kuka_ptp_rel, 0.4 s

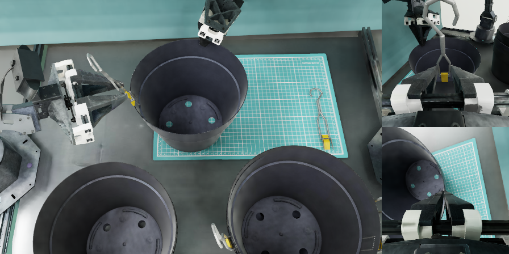R joints -34 21 -13 19 67 -21, 231 -8 176, -10 38 -92, 94 -26 -21, 1. L joints -1 -37 69 132 29 -142, 70 157 228, 35 -92 -19, -93 -36 1, 23. Camera -275 16 767, 45 1 -89, -1 -100 -2

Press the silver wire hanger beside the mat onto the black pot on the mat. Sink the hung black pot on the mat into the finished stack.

R: PTP_REL {A1 -0.06, A2 0.03, A3 -0.05, A4 -0.03, A5 0.02, A6 -0.08}
R: GRIP(0.0)
L: PTP_REL {A1 -0.67, A2 3.92, A3 1.88, A4 4.77, A5 4.94, A6 -6.10}
L: GRIP(0.0)
